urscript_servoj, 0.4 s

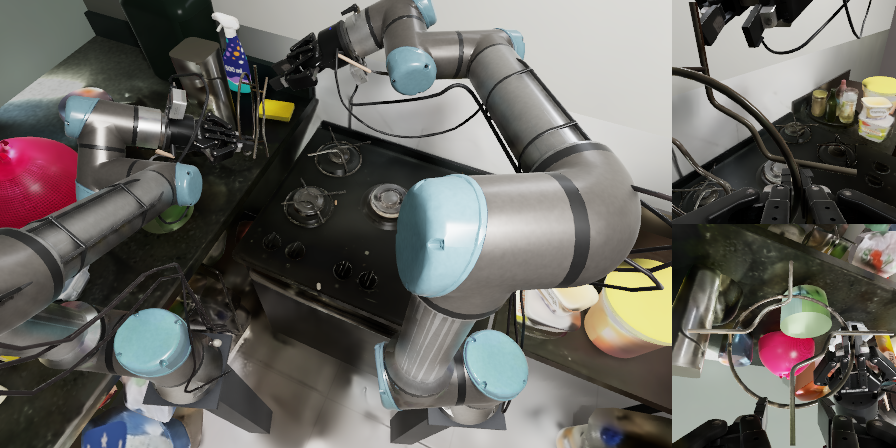R joints 97 -84 94 -108 -29 -80, 498 127 512, -4 88 -48, -100 -5 0, 45. L joints 86 -101 135 -161 -144 -132, 408 194 404, 29 -84 -46, -95 -32 -2, 10. Camera -189 -38 1030, 54 4 -84, 6 -100 0
servoj([1.6946, -1.4684, 1.6427, -1.8890, -0.5019, -1.4030]) # right
rq_move(123) # right
servoj([1.5053, -1.7686, 2.3623, -2.8094, -2.5213, -2.2960]) # left
rq_move(226) # left

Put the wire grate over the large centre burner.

servoj([1.7897, -1.3891, 1.6414, -2.0810, -0.5237, -1.2681]) # right
rq_move(240) # right
rq_move(255) # left
